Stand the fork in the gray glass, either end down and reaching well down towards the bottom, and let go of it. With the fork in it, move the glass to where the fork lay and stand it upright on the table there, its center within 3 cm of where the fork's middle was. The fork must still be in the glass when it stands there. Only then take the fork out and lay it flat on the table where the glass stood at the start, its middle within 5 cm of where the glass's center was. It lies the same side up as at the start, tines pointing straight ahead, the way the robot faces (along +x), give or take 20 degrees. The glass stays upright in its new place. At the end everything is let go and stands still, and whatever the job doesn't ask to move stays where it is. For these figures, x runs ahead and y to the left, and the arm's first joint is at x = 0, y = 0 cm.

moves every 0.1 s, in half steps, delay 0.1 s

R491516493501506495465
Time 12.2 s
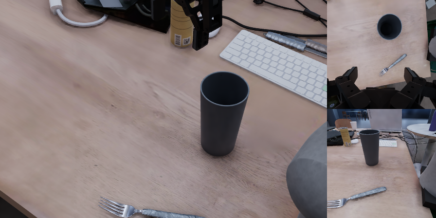C548 R503629396500600497565498424085e581542310

R483534487503512489465
R470558476507520480469
R460580472508526474478
R462588471507526473486
R464592475508528470495
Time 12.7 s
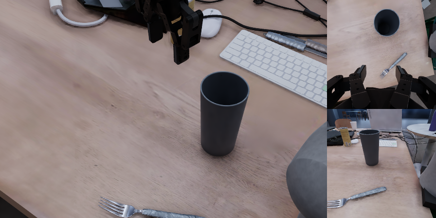C548 R498634392507600499558496419052e577541311

R465592479508530470500
R467586483509528472500
R463584485509528472500
R459584485508530470500
R458578488507528473500
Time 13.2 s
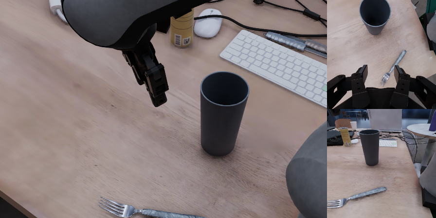C548 R492649386524597502542491410050e564537320

R454582485507530473500
R450586483508530470500
R451582485507528473500
R449586481506530471500
R450586478505530469500
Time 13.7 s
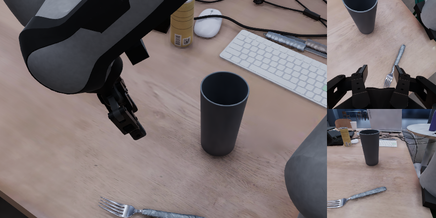C548 R485663381539592502525491403050e548535334

R456580480505530469500
R454584476505530469500
R452586473506530466500
R454582474505528469500
R454580474505526469500
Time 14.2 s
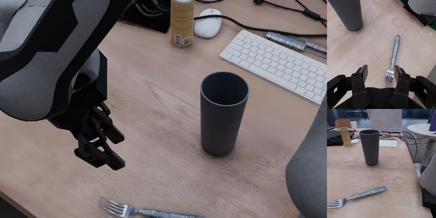C548 R478676376553585497506493400050e530541352

R459574478506524471500
R463566485507522473500
R468558489506518475500
R475546494507514480500
R480538498506512483500
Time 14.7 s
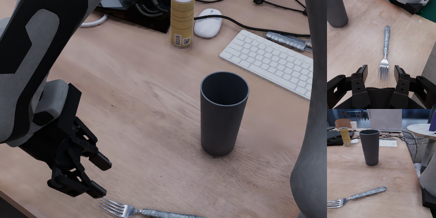C548 R471687371563577490491495401050e516552364

R486530499505510485500
R488526500505508485500
R490524499506506487500
R491524496505506488500
R491524496505506488500
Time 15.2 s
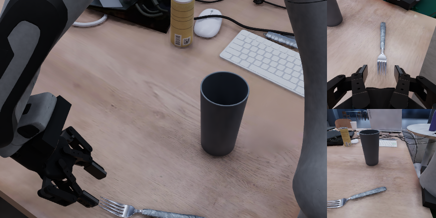C548 R469692369566574488485497401050e510558367

R495520499505506488500
R496514500504504491500
R498510501502502492500
R499508503502502492500
R501506502503502494500
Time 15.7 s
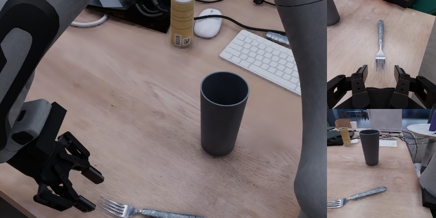C548 R467694369568572487483498402050e507561368

R501506502503500494500
R501506502
R500504500
hold
hold
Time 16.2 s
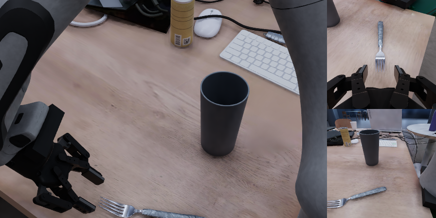C548 R468695369570571487482499402050e506562369

R500500504
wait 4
R508506498
R514514496
R521524497500502500500
R527530495
